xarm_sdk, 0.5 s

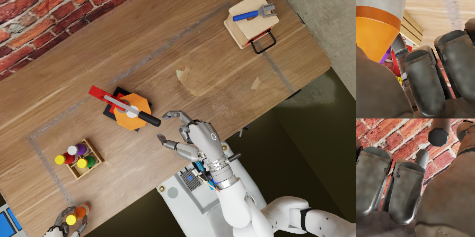R 486 7 340, 65 61 -46, -66 75 6, 40, tips -69 -136 233, -65 -187 234, -33 -144 134, -12 -146 130, 7 -153 122. L 405 452 77, 22 -61 -76, 94 34 0, 40, tips -58 139 219, -58 191 221, -24 149 122, -4 151 119, 16 156 110. Camera 450 -7 979, 6 -5 -100, -55 -83 1
right.set_servo_cartesian([485.9, 6.6, 339.9, 173.0, 62.7, -144.9])
right.set_gripper_position(362)
right.move_thumb(-68.7, -136.0, 233.0)
right.move_index(-65.2, -186.6, 233.8)
right.move_middle(-33.2, -143.6, 133.8)
right.move_ring(-12.5, -146.1, 130.2)
right.move_little(6.8, -152.8, 122.0)
left.set_servo_cartesian([405.2, 452.4, 76.8, 179.9, 40.4, 109.9])
left.set_gripper_position(356)
left.move_thumb(-57.8, 138.7, 219.2)
left.move_index(-57.7, 191.2, 220.6)
left.move_middle(-24.4, 148.5, 121.7)
left.move_ring(-3.6, 150.8, 118.5)
left.move_little(16.0, 156.2, 110.1)

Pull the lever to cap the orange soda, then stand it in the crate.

right.set_servo_cartesian([485.9, 6.6, 339.8, 173.0, 62.6, -145.0])
right.set_gripper_position(383)
right.move_thumb(-68.5, -136.5, 232.9)
right.move_index(-65.1, -186.4, 233.8)
left.set_servo_cartesian([423.7, 396.5, 90.9, 179.6, 39.9, 110.3])
left.set_gripper_position(242)
left.move_thumb(-57.8, 138.6, 219.2)
